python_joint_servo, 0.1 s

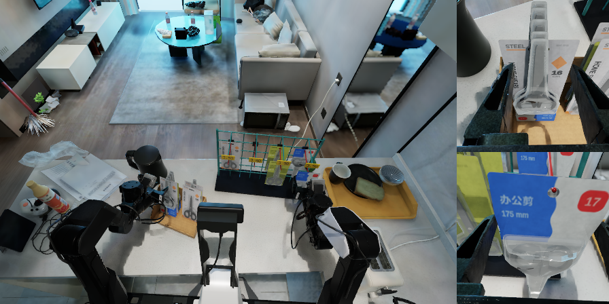R joints 7 98 -21 -84 -10 0, 434 -311 283, 98 -6 -19, -6 -100 0, 84. L joints -4 90 -26 -51 -11 9, 402 272 227, 83 -26 -50, -30 -95 0, 47. Camera -43 -19 1051, 62 2 -79, 6 -100 1
right.servo_j([0.119, 1.707, -0.370, -1.468, -0.177, -0.003])
right.gripper.move(0.084)
left.servo_j([-0.072, 1.576, -0.449, -0.892, -0.184, 0.155])
left.gripper.move(0.047)

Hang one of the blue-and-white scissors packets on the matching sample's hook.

right.servo_j([0.118, 1.710, -0.373, -1.476, -0.175, 0.003])
right.gripper.move(0.043)
left.servo_j([-0.068, 1.580, -0.450, -0.883, -0.188, 0.158])
left.gripper.move(0.048)
